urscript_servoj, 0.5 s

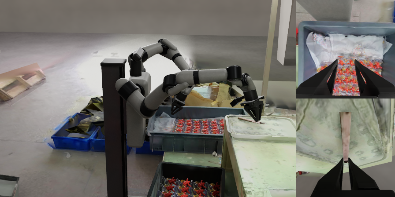R joints 37 159 51 -54 30 -57 -71, 627 -369 338, 32 -22 -92, 65 76 5, 13. L joints -97 54 -97 -118 10 -40 -76, 237 71 177, -44 -2 -90, -4 100 0, 46. Torso joints 520. Base. Camera 288 -1860 963, -10 93 -34, 99 10 0
servoj([0.6402, 2.7694, 0.8976, -0.9371, 0.5293, -0.9863, -1.2430]) # right
rq_move(217) # right
servoj([-1.6924, 0.9363, -1.7016, -2.0651, 0.1784, -0.6920, -1.3186]) # left
rq_move(126) # left
set_torso([0.520])
set_base([0.000, 0.000, 0.0000])

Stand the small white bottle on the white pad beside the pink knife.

servoj([0.6433, 2.7564, 0.9097, -0.9577, 0.5067, -0.9696, -1.2359]) # right
rq_move(175) # right
rq_move(125) # left
